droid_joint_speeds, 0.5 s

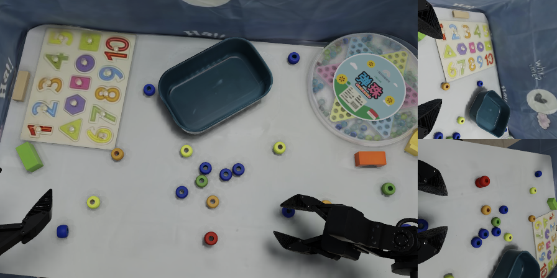R joints 30 -25 -1 -134 22 24 74, 246 -125 82, 14 68 -72, 98 -21 0, 50. L joints 57 8 49 -161 27 48 -33, 267 333 222, 78 -22 -59, -28 -96 -2, 92. Camera 193 16 878, 25 2 -97, 10 -100 0

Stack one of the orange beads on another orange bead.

[0.05, 0.06, -0.35, 0.15, -0.17, -0.07, -0.05, 0.45, 0.00, 0.00, 0.00, 0.00, 0.00, 0.00, 0.00, 0.00]
